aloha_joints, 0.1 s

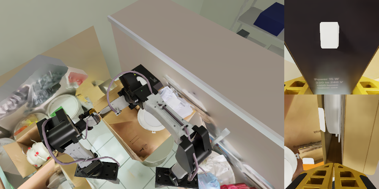R joints 42 95 86 -48 -2 -96, 313 93 215, 38 41 -83, 54 62 56, 0. L joints 44 102 18 37 70 82, 287 264 51, 82 -50 -26, -55 -60 -58, 36. Camera -84 -12 890, 53 2 -84, 9 -100 3
[0.770, 1.779, 0.312, 0.646, 1.216, 1.432, 0.38, 0.734, 1.651, 1.506, -0.832, -0.041, -1.669, 0.00]

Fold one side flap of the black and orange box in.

[0.770, 1.779, 0.312, 0.646, 1.216, 1.431, 0.27, 0.626, 1.658, 1.480, -0.793, -0.137, -1.765, 0.00]
